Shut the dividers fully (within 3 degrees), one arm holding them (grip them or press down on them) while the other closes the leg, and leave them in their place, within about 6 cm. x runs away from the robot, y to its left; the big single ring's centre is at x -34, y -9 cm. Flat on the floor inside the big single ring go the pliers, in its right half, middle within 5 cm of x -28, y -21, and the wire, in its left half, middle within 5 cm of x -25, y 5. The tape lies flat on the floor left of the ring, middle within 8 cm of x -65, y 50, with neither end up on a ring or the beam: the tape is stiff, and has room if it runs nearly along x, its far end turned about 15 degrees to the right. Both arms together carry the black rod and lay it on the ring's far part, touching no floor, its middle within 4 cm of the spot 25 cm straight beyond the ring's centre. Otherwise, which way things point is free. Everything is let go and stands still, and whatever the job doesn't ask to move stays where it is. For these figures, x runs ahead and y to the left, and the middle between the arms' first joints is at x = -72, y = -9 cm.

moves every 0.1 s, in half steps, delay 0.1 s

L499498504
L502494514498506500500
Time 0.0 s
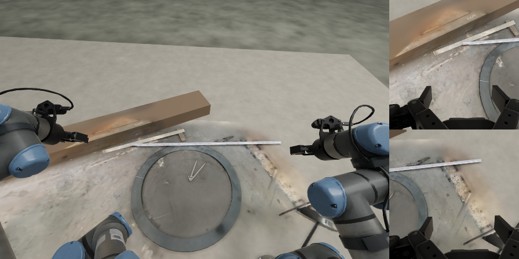C548 R613643352505589546600497494087 L388644363505589546600497496088

L505486533496512501500
L508480552493520503500
L515478573491526505500
L522480594491532505500
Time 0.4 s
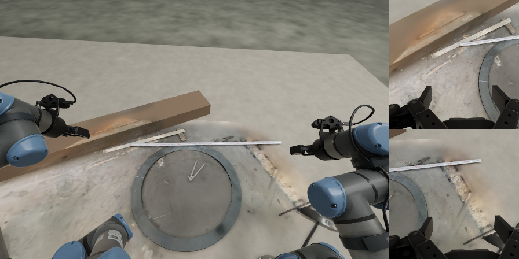C548 R613643352505589546600497494087 L390641374509591541598498483088

L535488617489538504500
L550498635489542506500
L574512651487546508500
L601530663486548510500
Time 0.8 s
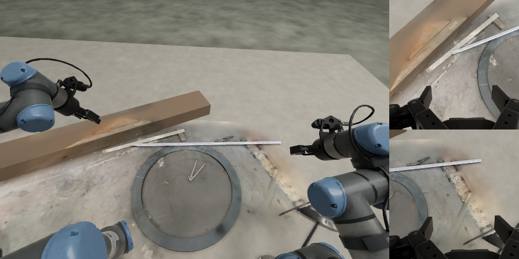C548 R613643352505589546600497494087 L401641399515594531590500457088

L630552671486552510500
L660576672486554512500
L690598664488556512500
L719620646488556514500
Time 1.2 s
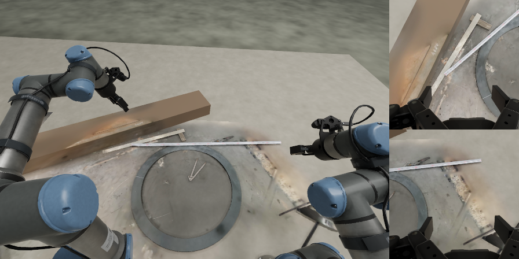C548 R613643352505589546600497494087 L426653426516597518574501432088

L742640624490554515500
L661594569493534509500
L670604550495534509500
L697624538494538511500
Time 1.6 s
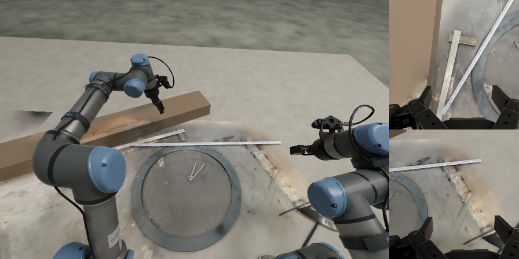C548 R613643352505589546600497494087 L466676444512599508550501413088

L675610531495534509500
L667614509495530507500
L683628493497534510500
L740672478496544514500
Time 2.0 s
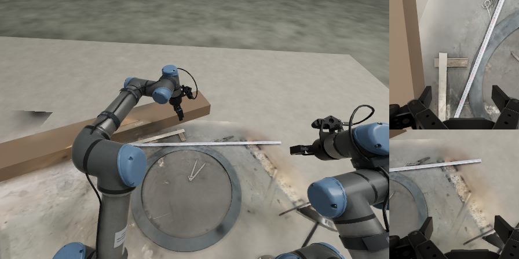C548 R613643352505589546600497494087 L496697446508600503532501405088

L711658459496540512500
L680640448497534510500
L643618449497526508500
L604588457499520506500
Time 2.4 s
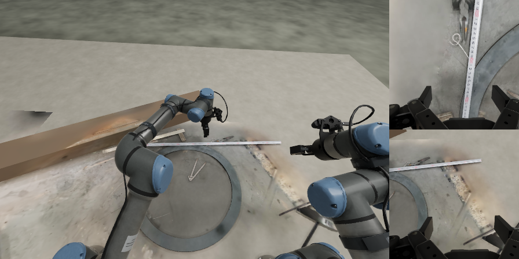C548 R613643352505589546600497494087 L531723438501600500510500400088

L561554471499512504500
L526522488
L506506499
hold
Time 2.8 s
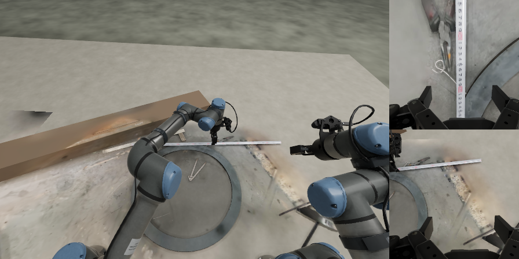C548 R613643352505589546600497494087 L538730434500600500504500400088

hold
hold
L500508500500500500460
L500514498500500500460
L498518498500500500460
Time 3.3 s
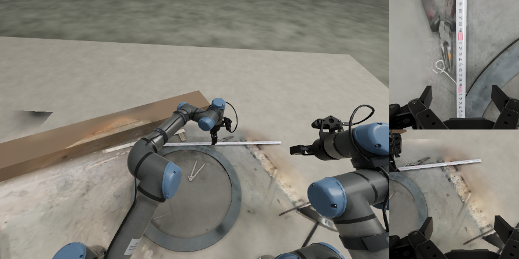C548 R613643352505589546600497494087 L538731434500600500504500400070

L498518498500500500460
L498522498500500500473
L500526500500500500481
L500520500500500500492
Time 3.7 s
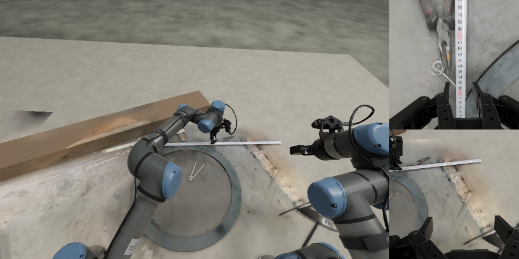C548 R613643352505589546600497494087 L538735434500600500504500400028

L500522500
L500522500
L500522500
L500514500
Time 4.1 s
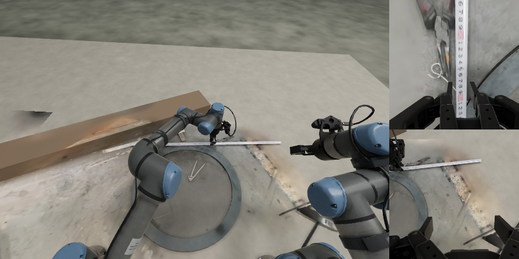C548 R613643352505589546600497494087 L538738434500600500504500400028

L498510500
L500510500
L500510500
L500506500500500500473
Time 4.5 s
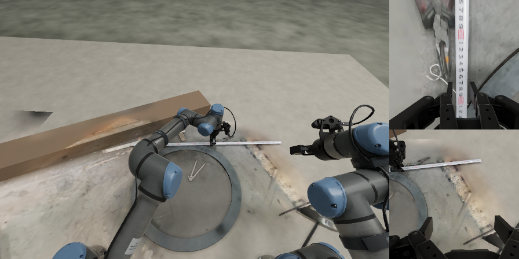C548 R613643352505589546600497494087 L538740434500600500504500400028

L500502500500500500473
L500502500500500500475
L500500500500500500483
L500500500500500500483
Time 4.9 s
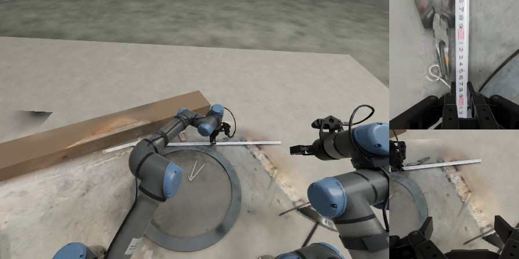C548 R613643352505589546600497494087 L538740434500600500504500400018

L500500500500500500483
hold
L500498500
L500486500
L500476500
L500464500
L500460502
L500460502
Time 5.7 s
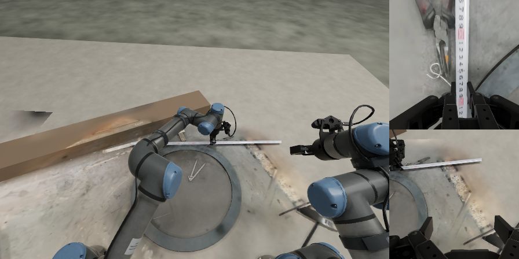C548 R613643352505589546600497494087 L538735434500600500504500400018

L502462502
L502474502
L500484502
L500492500
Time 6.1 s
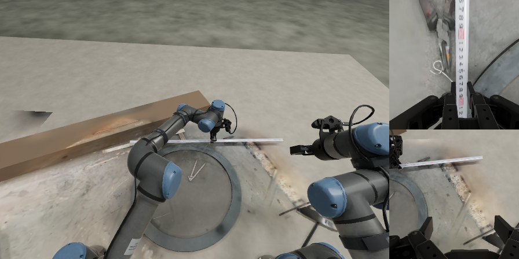C548 R613643352505589546600497494087 L538732434500600500504500400018

L500492500
L500494502
L500494502
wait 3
L495496503
L479492507500496500490
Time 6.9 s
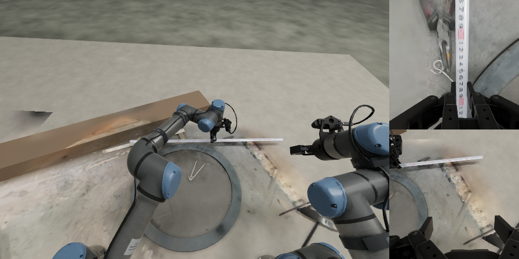C548 R613643352505589546600497494087 L538731434500600500504500400018

L454486511500492500490
L427482515500490500490
L402476518500488500490
L381472514500486500490
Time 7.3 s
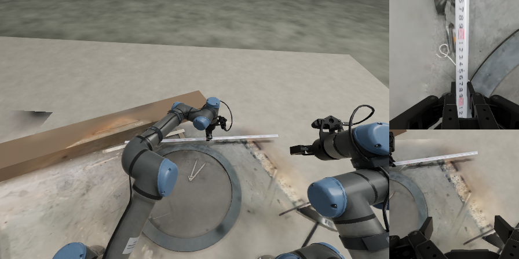C548 R613643352505589546600497494087 L523728437500600500511500401018

L361468509500482500490
L346468499500480500490
L334470487500478500490
L324472471500478500490
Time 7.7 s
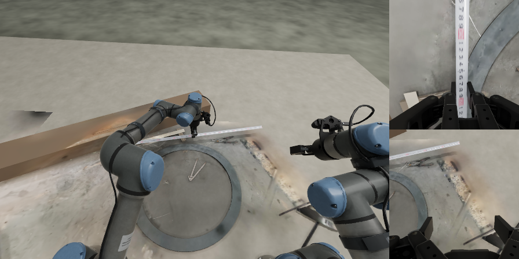C548 R613643352505589546600497494087 L499723437500600500522500402018

L319476454500476500490
L320480436500476500490
L322486418500474500490
L330494406500474500490
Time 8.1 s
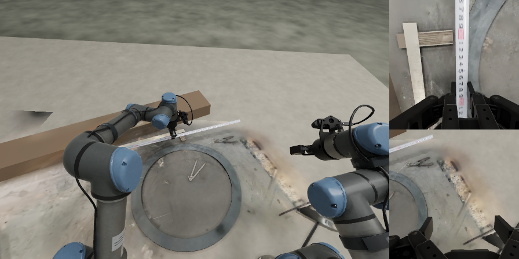C548 R613643352505589546600497494087 L466719426500600500537500407018

L341502391500476500490
L354508381500476500490
L370514373500478500490
L386520373500478500490
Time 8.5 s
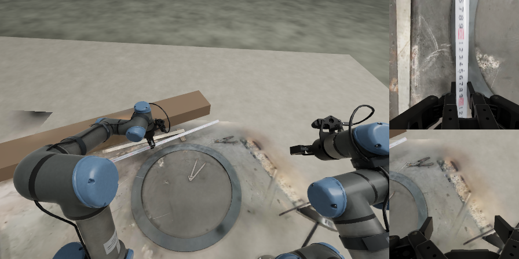C548 R613643352505589546600497494087 L435720402500600500552500415018

L404524374500480500490
L421526381500480500490
L436528389500482500490
L450526403500484500490
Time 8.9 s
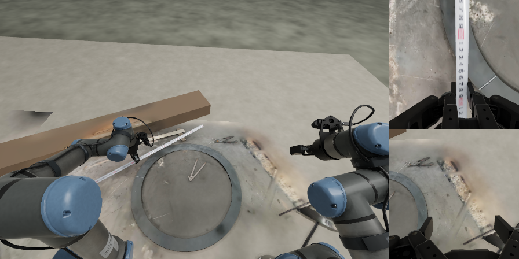C548 R613643352505589546600497494087 L422724383500600499561500421018

L464524420500488500490
L477518440500492500490
L487512464
L494506485
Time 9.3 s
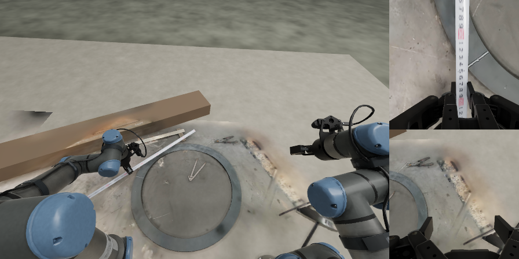C548 R613643352505589546600497494087 L417728371500600500566500425018

L499504496
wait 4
L494500499
L479498495500496500490
L453496489
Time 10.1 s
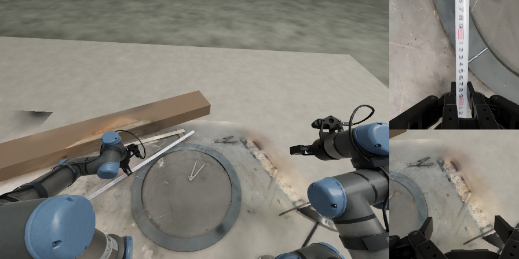C548 R613643352505589546600497494087 L415728370500600500566500425018

L426492481500492500490
L405490471500490500490
L391490459500486500490
L381490448500486500490
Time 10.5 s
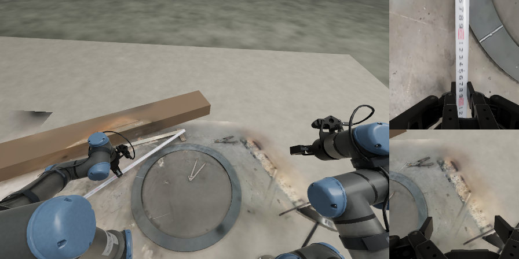C548 R613643352505589546600497494087 L399726365500600500571500429018

L372490434500484500490
L371492420500484500490
L375494406500482500490
L382498397500482498490
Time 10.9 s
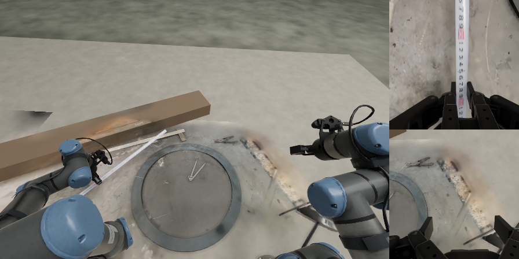C548 R613643352505589546600497494087 L376725352500600500578500437018

L393500389500480498490
L407504383500480500490
L423508379500480500490
L438512377500480500490
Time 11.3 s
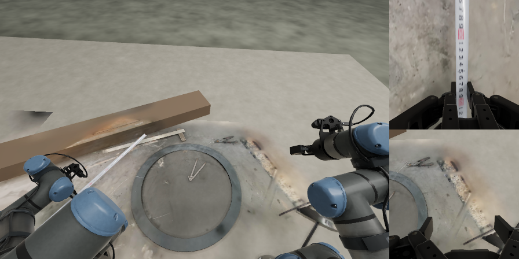C548 R613643352505589546600497494087 L356726328500600500586500449018

L451514381500480500490
L462516389500480500490
L473518397500482500490
L484520407500484500490
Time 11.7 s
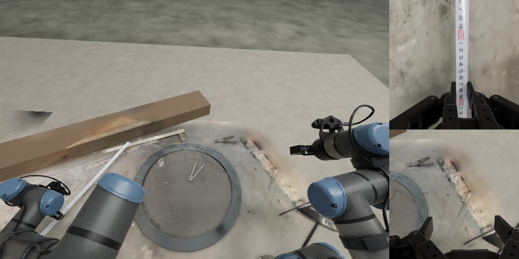C548 R613643352505589546600497494087 L350729307500600500592500460018

L492518418500486500490
L496518431500486500490
L501516441500488500490
L503516454500490500490
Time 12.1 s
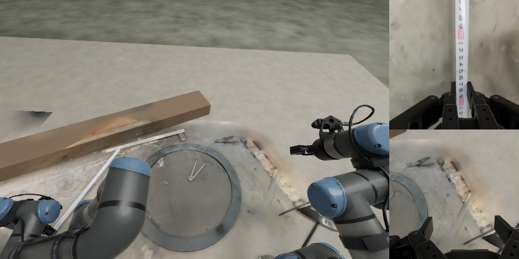C548 R613643352505589546600497494087 L349732295500600500595500468018

L503512468500494500490
L501508482
L501502492
hold
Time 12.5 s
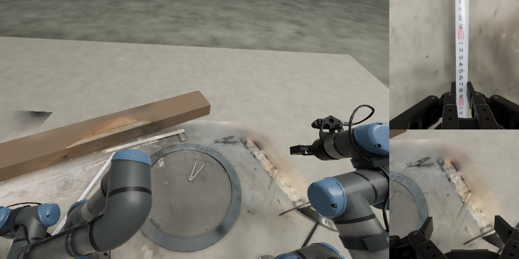C548 R613643352505589546600497494087 L349733291500600500595500470018

hold
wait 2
L500506500
L500512500
L500520500
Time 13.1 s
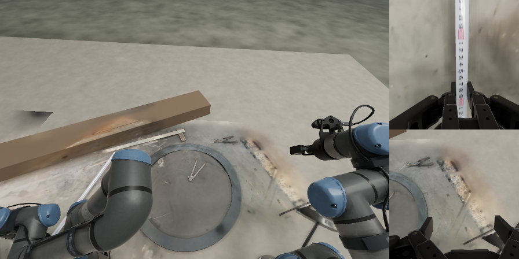C548 R613643352505589546600497494087 L349734291500600500595500470018

L500524500
L500526500
L500524500
L500522500
